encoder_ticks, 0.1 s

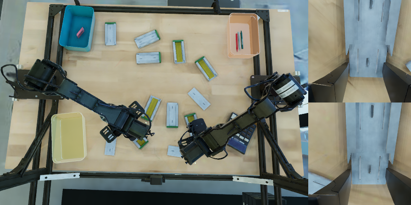R joints 39 118 74 -45 -1 110, -231 -175 16, -2 0 -100, 31 -95 0, 39. L joints -25 118 75 -49 -1 21, -155 138 16, 3 2 -100, -69 72 0, 39. Camera -246 18 1004, 18 0 -98, 2 -100 1
2497,3387,2886,1540,2036,3301,39,1763,3389,2901,1496,2032,2284,39

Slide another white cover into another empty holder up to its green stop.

2501,3394,2891,1538,2040,3313,54,1763,3387,2892,1504,2035,2273,54
